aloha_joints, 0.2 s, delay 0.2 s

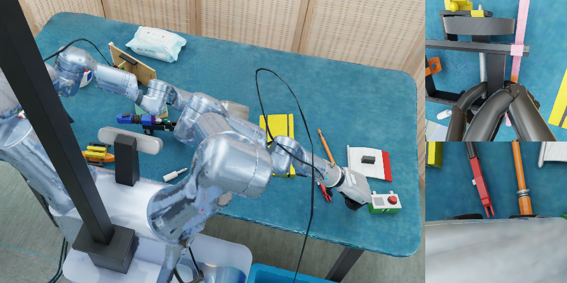R joints 103 -129 -88 -94 -24 11 -213, 292 -462 48, 30 24 -92, 28 -95 -16, 32, tips -8 96 116, -25 121 141, -25 80 84, -39 82 69, -57 80 62. L joints -80 -113 -38 -58 -31 15 174, 416 -114 55, -6 21 -98, 20 -96 -21, 20, tips 25 95 111, 55 112 138, 46 80 85, 53 84 62, 67 80 48. Camera -353 -277 1058, 57 15 -80, 27 -96 1
[-1.388, -1.964, -0.662, -1.007, -0.538, 0.262, 3.029, 0.19, 0.025, 0.095, 0.111, 0.055, 0.112, 0.138, 0.046, 0.080, 0.085, 0.053, 0.084, 0.062, 0.067, 0.080, 0.048, 1.803, -2.258, -1.535, -1.647, -0.422, 0.197, -3.717, 0.30, -0.008, 0.096, 0.116, -0.025, 0.121, 0.141, -0.025, 0.080, 0.084, -0.039, 0.082, 0.069, -0.057, 0.080, 0.062]

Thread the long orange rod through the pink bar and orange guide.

[-1.388, -1.964, -0.662, -1.007, -0.538, 0.262, 3.029, 0.00, 0.025, 0.094, 0.112, 0.055, 0.111, 0.138, 0.046, 0.080, 0.085, 0.053, 0.084, 0.062, 0.067, 0.080, 0.048, 1.739, -2.259, -1.506, -1.593, 0.482, 0.194, -4.695, 0.36, -0.008, 0.096, 0.116, -0.025, 0.120, 0.141, -0.025, 0.080, 0.084, -0.039, 0.082, 0.069, -0.057, 0.080, 0.062]
